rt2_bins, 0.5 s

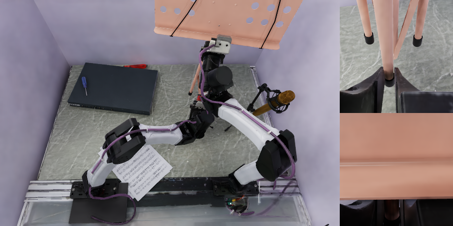R 421 -176 470, 89 -19 41, -20 -98 -2, 19. L 340 -156 155, 97 -17 -18, -17 -98 -1, 12. Camera -178 7 959, 51 -3 -86, -2 -100 2

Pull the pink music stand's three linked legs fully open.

0 128 128 128 128 128 129 255 86 137 128 135 169 130 255
